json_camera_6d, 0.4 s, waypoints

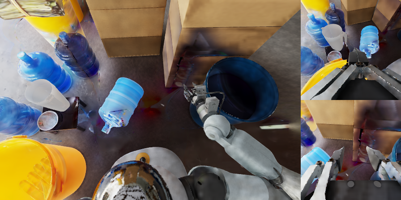R 210 -85 797, -18 -66 73, 98 -17 9, 48. L -643 193 578, 22 -51 83, 96 26 -9, 0. Camera 1352, 2 -34 -94
{"right": {"position": [0.210, -0.085, 0.797], "rotation": [-0.067, -0.736, -0.674, 0.981, -0.170, 0.088], "gripper": 0.048}, "left": {"position": [-0.643, 0.193, 0.578], "rotation": [0.168, -0.817, -0.552, 0.961, 0.260, -0.092], "gripper": 0.000}}

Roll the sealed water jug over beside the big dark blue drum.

{"right": {"position": [0.173, -0.087, 0.836], "rotation": [-0.051, -0.772, -0.633, 0.984, -0.148, 0.102], "gripper": 0.032}, "left": {"position": [-0.643, 0.193, 0.577], "rotation": [0.168, -0.816, -0.553, 0.961, 0.260, -0.092], "gripper": 0.000}}
